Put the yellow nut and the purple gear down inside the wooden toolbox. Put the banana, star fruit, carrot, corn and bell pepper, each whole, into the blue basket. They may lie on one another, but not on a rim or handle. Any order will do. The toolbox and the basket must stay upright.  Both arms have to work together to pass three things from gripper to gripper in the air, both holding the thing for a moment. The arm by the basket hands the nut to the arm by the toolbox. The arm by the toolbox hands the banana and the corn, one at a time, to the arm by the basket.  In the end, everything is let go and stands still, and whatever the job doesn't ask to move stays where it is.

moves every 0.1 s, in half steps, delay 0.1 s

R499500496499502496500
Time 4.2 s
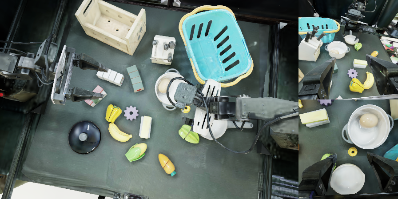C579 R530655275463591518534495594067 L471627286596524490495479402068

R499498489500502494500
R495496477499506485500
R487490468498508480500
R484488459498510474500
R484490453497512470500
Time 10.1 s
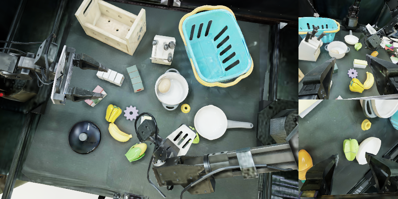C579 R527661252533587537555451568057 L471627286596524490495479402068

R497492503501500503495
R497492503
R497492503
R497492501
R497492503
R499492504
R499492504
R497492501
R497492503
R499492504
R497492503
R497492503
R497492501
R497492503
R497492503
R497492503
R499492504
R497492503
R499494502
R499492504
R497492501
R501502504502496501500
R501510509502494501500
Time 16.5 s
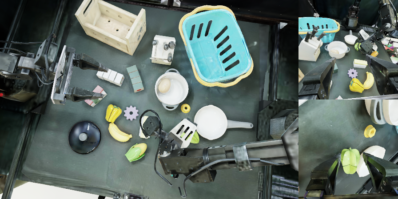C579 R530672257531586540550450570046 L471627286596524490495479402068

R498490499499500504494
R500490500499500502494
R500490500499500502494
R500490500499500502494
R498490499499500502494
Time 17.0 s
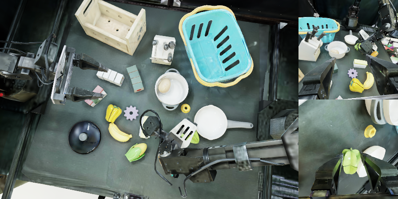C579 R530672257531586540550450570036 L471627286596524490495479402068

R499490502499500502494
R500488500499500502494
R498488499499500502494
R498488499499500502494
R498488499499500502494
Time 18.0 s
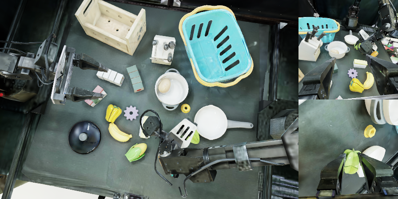C579 R531672257531586540550449570026 L471627286596524490495479402068

R476424484498496506500
R473394485496492511500
R480374508493486515500
R491368533492484516500
R504382571492484518500
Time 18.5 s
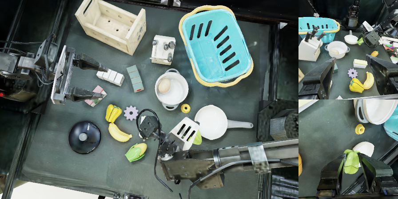C579 R528654258526588539546453575026 L471627286596524490495479402068

R516398600492488518500
R523424602493490515500
R523442590496492511500
R519452576496492511500
R515466551497494508500
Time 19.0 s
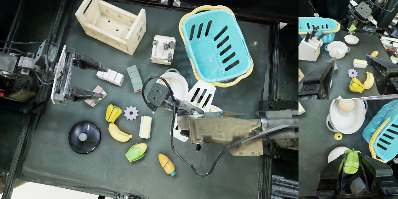C579 R532639277515592536543461581026 L471627286596524490495479402068

R514464553497494509500
R517462558497490509500
R520456572496490511500
R514464553497496509500
R516466554497496509500
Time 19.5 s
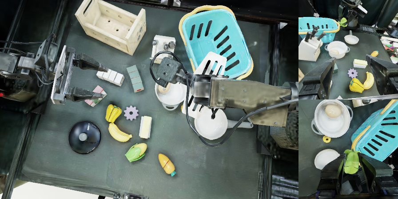C579 R536632291509593535540465585026 L471627286596524490495479402068

R515464558495492509500
R517456569494492511500
R512462554497496509500
R507458555498496512500
R506452559498490512500
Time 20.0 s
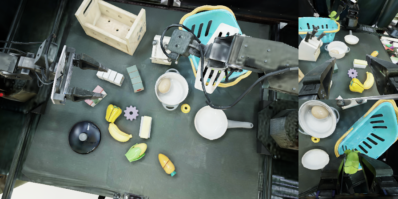C579 R540627302505595531535469588026 L471627286596524490495479402068

R510446573498492514500
R507456557498496512500
R507456557498496514500
R505454561498492514500
R510448573498492514500
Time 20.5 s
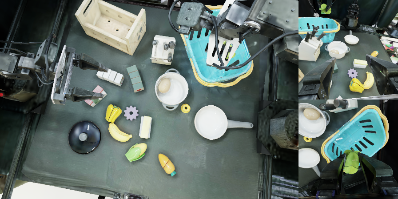C579 R544621315499596528530474592026 L471627286596524490495479402068

R508458558498496512500
R508484558498494512500
R507502563496490511500
R510510577496492511500
R505504556497496508500
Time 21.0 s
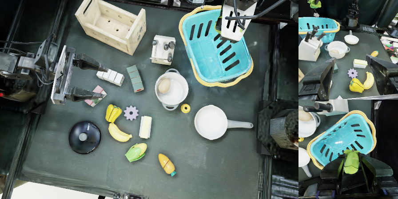C579 R548618329492597525526478594026 L471627286596524490495479402068

R498520533497496508500
R491532516499494508500
R491540514499494508500
R496540511496496505500
R499534510496496505500
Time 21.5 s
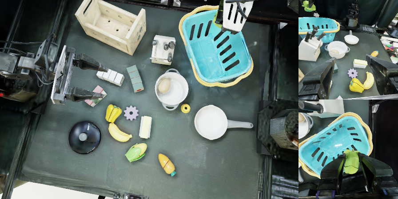C579 R548624334487596524523479595026 L471627286596524490495479402068

R498526506496498505500
R497522503
R497522501497498503500
R496522501
R496520501
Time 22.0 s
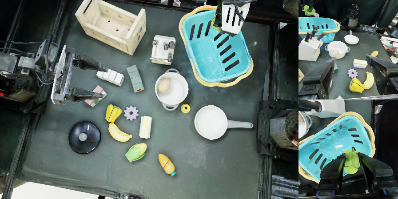C579 R548628334485596523522481596026 L471627286596524490495479402068

R497522501497498503500
R497514501
R497510501
R496506501
R496504501
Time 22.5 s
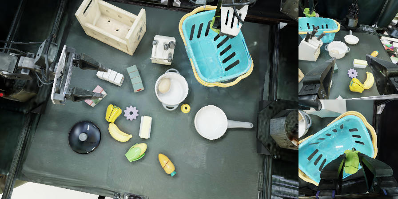C579 R548631334485596522521481596026 L471627286596524490495479402068

R496504501
R496504501
R496504501
R496504501
R496502501
R496502501
R496502501
R496502501
R496502501
R496502501
R496502501
R496502501
R496502501
R497502501
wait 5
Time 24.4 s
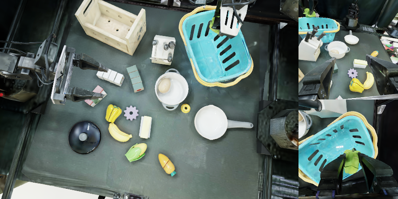C579 R548631334484596521521482596026 L471627286596524490495479402068

hold
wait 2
R499512502
R499524502500502500500
R499550502500506500500
R499570502500508500500
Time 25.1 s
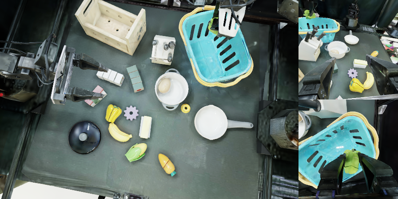C579 R548635335484596521522482596026 L471627286596524490495479402068

R497554501
R498556499500504500500
R498566499500504500500
R498578499501506498500
R499582497
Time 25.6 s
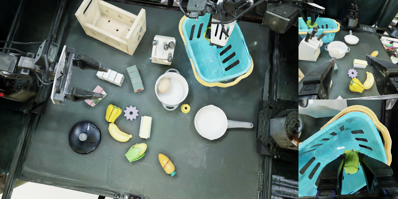C579 R548650336485596522527483595026 L471627286596524490495479402068

R497582497
R496566494
R496552494
R494542492
R494530494
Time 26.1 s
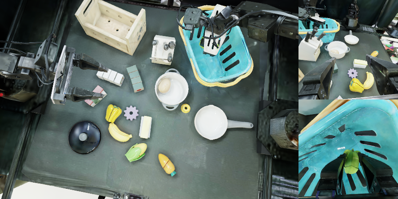C579 R548664336486596522528482594026 L471627286596525490495479402068

R496522492
R494512492502498501518
R494506492500498500518
R494502492500498500511
R494498494
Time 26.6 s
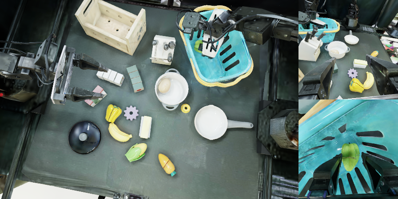C579 R548666336486596523528482594043 L471627286596525490495479402068

R494498492
R494498492
R494498492
R494484494
R494470492
R494436494
R489400501503500503500
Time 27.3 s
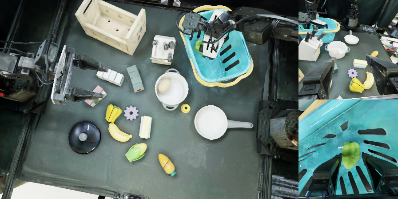C579 R550665334488597520528484595043 L471627286596525490495479402068

R482370496503506505500
R481358487499512502500
R471370455499516502517
R465386427497516501517
R461422413499512502509
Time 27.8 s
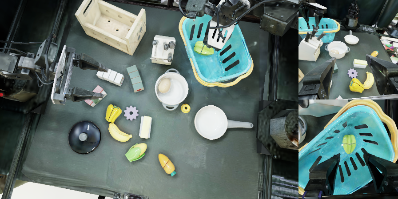C579 R547642328491598518538487592059 L471627286596525490495479402068

R466452417499510502500
R467470420501508503500
R481482448
R485490444500504500500
R483494436498508499500
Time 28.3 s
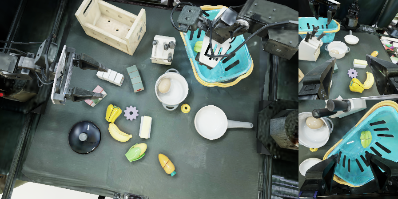C579 R541638313492598517544488589060 L471627286596525490495479402068

R478496421498510499500
R482494439
R481494441499504502500
R483494437499508502500
R477496423497510501500
